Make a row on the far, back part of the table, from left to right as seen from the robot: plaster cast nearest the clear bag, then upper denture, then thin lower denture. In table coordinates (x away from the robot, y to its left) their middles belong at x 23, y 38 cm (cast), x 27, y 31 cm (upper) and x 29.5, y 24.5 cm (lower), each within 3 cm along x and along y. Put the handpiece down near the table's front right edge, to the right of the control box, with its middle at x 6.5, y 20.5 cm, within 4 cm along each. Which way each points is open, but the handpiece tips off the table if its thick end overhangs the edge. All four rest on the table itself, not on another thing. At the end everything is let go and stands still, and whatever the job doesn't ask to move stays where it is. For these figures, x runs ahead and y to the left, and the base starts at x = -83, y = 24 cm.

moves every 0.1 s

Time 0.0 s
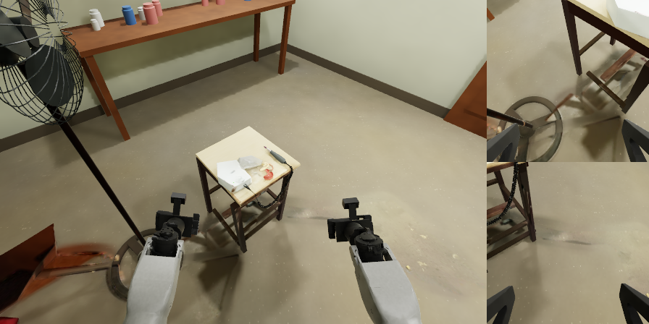C547 R587689359509563577599484501089e577657208 L445688363496562578599514494089e449657212 E500547

B504498502
L497501499 B509495503
L497501498 B513493504
L498500499 B516491504
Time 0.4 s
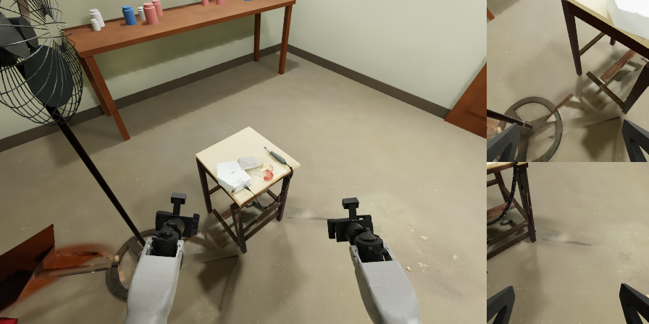C547 R587689360509563577599484501089e577657208 L445688364496562578599514494089e449657212 E500547

B518491504
B518491504
B518491504
B518491505
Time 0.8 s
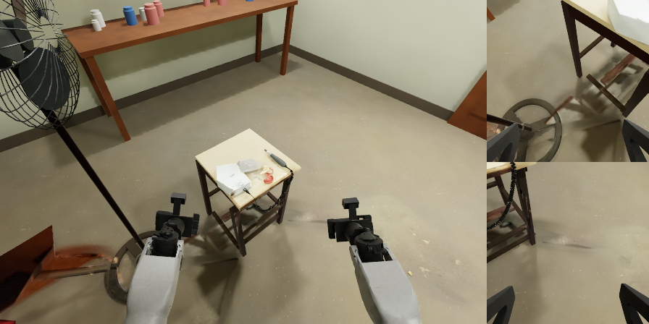C546 R587689365509563578599484502089e579656213 L445687367495562578599514495089e451656215 E500547

B518491505
B518491505
B518491504
B518490504
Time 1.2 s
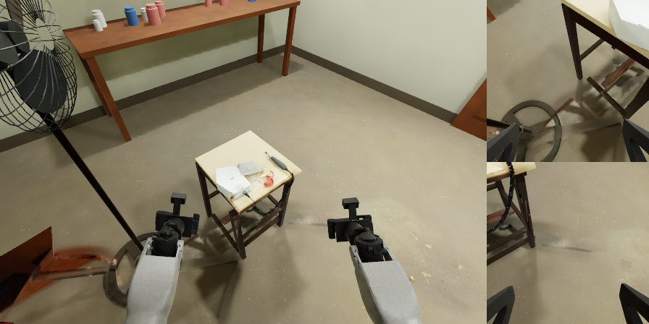C548 R587690358508563578599484502089e580657206 L445688359495562578599514496089e451657208 E500547

B518490504
B518490505
B518491505
B517491505
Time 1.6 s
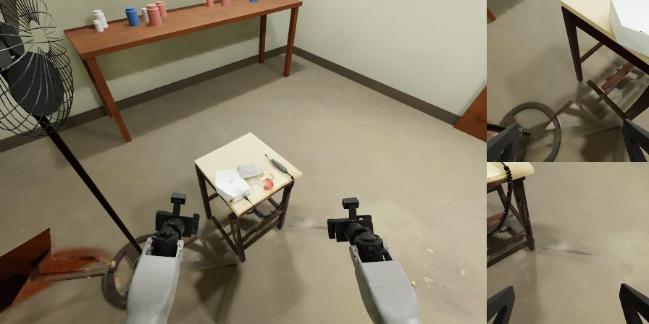C547 R587688359509563577599484502089e579655208 L445686362495562578599514495089e451655210 E500547

B517491505
B517491504
B518491504
B518491504
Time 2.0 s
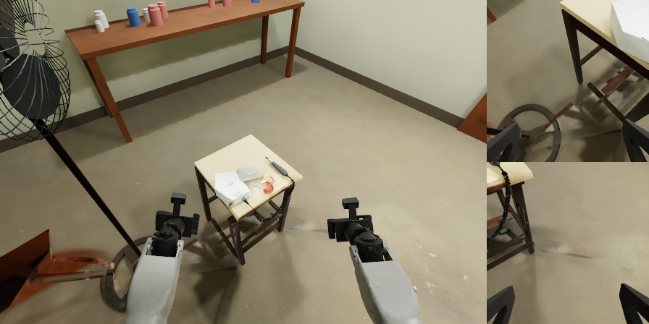C546 R583684363509563577599484501089e574651212 L441682367496562578599514494089e446651215 E500547

B518490504
B518490505
B518490505
B518491505
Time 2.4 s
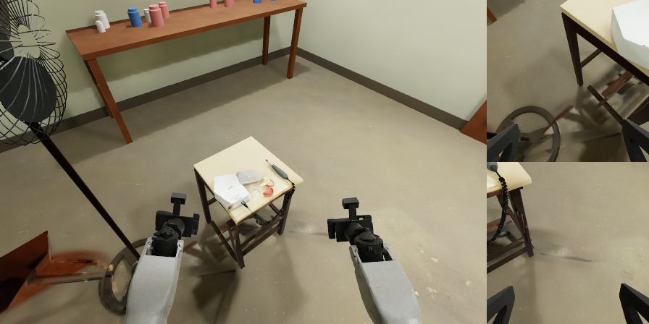C547 R586691358509563577599484502089e577658207 L443689361495562578599514495089e449658209 E500547

B518491504
B518491504
B518491504
B517490505
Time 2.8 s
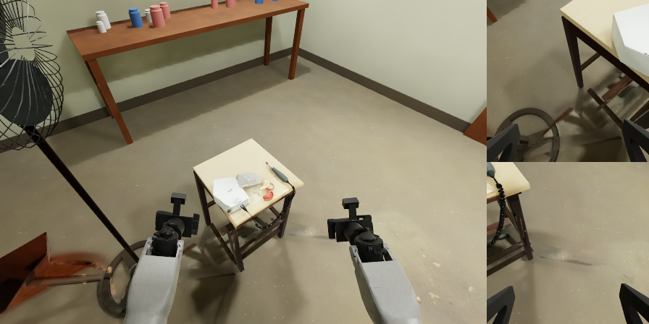C546 R587687358509563577599484501089e578655207 L445686362496562578599514494089e449655210 E500547

B517490505
B517490505
B518491505
B518491504
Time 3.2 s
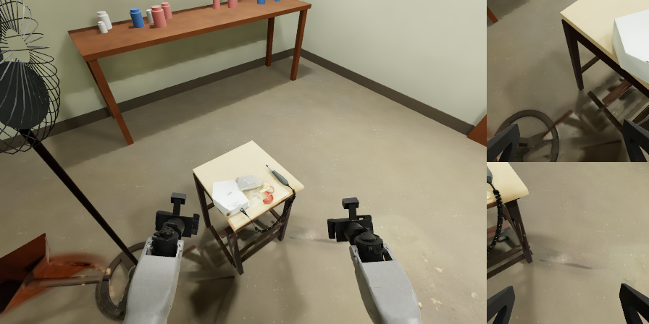C546 R588685361509563577599484502089e579652210 L445683364495562578599514495089e451652212 E500547

B518491504
B518491504
B518491505
B518491505
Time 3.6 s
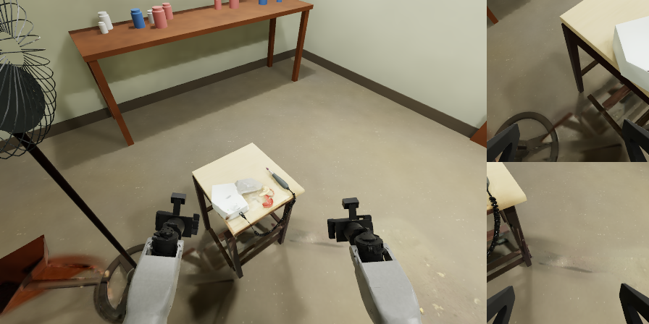C546 R585687364509563577599484501089e576654212 L442685367496562578599514495089e448654215 E500547

B518490505
B517490505
B517490504
B517491504
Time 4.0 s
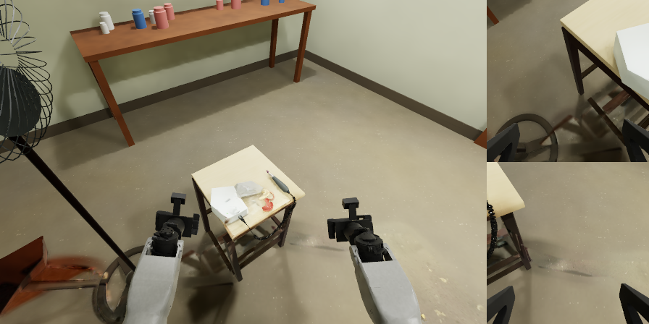C546 R583688357509563577599484502089e574655206 L441686360495562578599514495089e446655208 E500547

B518491504
B518491505
B518491505
B518490504
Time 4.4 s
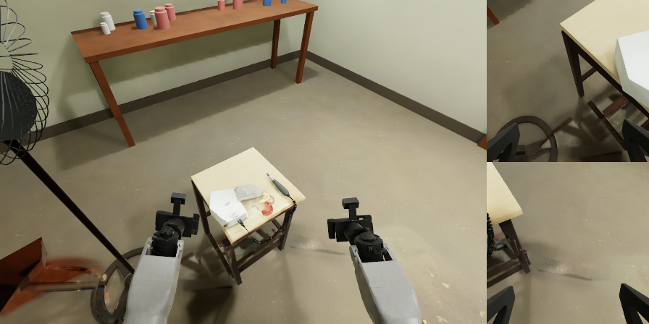C547 R589686361509563578599484502089e580653210 L446684364495562578599514495089e452653212 E500547

B518490504
B518490504
B518491505
B517491505
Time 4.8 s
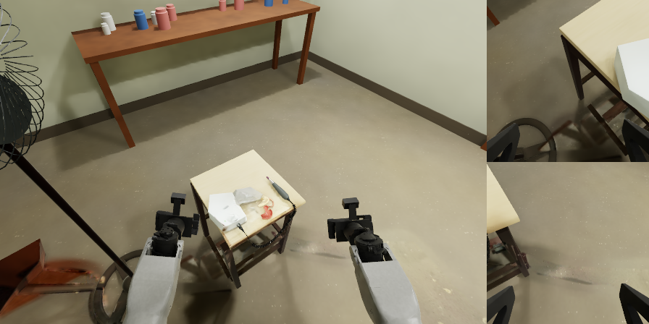C546 R585685360509563577599484501089e576652208 L443683364496562578599514494089e447652212 E500547

B517491505
B517491505
B517490504
B518490504
